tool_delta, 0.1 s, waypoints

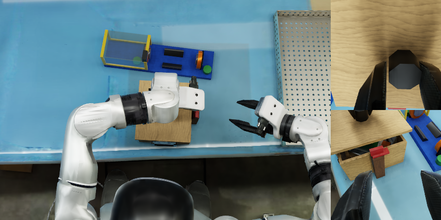R 170 797 188, -80 48 36, 42 2 91, 43. L 1 839 206, -1 100 -2, -4 -2 -100, 26. Camera 955, 0 97 24, 100 0 0

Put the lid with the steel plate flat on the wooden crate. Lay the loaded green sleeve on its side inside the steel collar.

R501500500500500500501 L501499508501502501474
